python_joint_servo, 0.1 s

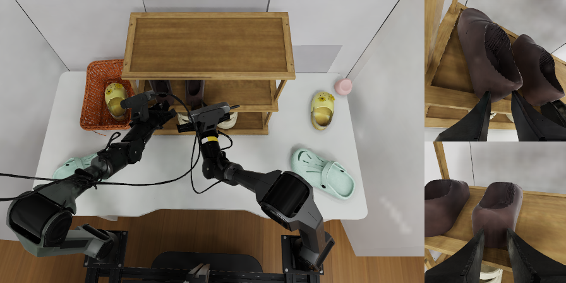R joints 53 117 -63 49 -50 -29, 419 39 218, 93 32 -17, 32 -95 0, 24. L joints -27 87 -42 -28 -17 -10, 404 149 228, 84 -27 -47, 1 -86 51, 25. Camera -25 -31 1021, 37 2 -93, 4 -100 -1
right.servo_j([0.921, 2.036, -1.093, 0.860, -0.877, -0.515])
right.gripper.move(0.024)
left.servo_j([-0.469, 1.519, -0.728, -0.485, -0.294, -0.174])
left.gripper.move(0.025)

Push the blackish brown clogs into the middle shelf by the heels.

right.servo_j([0.920, 2.036, -1.094, 0.860, -0.875, -0.515])
left.servo_j([-0.467, 1.520, -0.728, -0.499, -0.293, -0.162])
left.gripper.move(0.024)
